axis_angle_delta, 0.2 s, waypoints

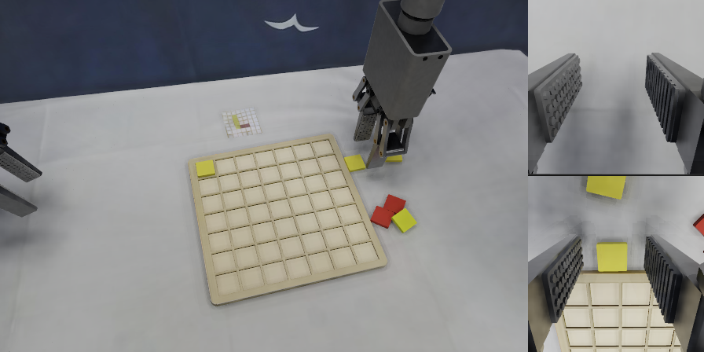R 554 -139 40, 0 5 -100, -100 -7 0, 41. L 516 304 88, 0 -37 -93, -100 -5 2, 41. Camera 186 62 519, 58 -8 -81, -15 -99 -1

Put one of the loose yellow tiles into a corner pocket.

right position: 0.0 0.1 -0.4; rotation: 0.71 -0.07 0.70 0.6; gripper: 4.3
left rotation: 0.00 -0.86 -0.51 0.2; gripper: 4.3
